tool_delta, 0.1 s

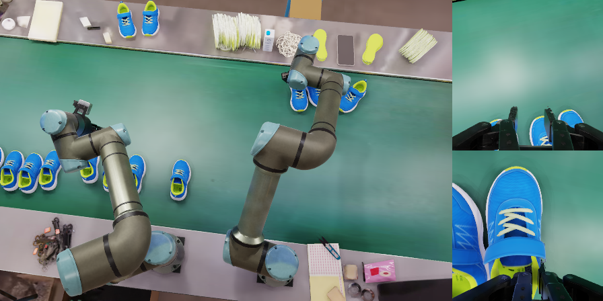R 292 1693 884, -5 100 0, -100 -5 -8, 8. L -481 1485 592, 13 94 31, 93 0 -37, 35. Camera 1714, 0 95 32, 100 0 0

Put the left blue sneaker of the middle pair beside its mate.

R500500492500500499492 L500500500500500500501
